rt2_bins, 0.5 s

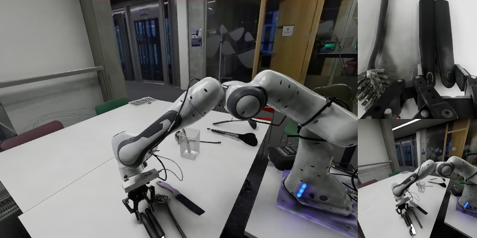R 504 456 19, -44 16 -89, 34 94 0, 47. Camera 90 750 657, 54 -73 -41, -81 -58 -5

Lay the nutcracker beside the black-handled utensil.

0 128 128 127 128 128 128 61
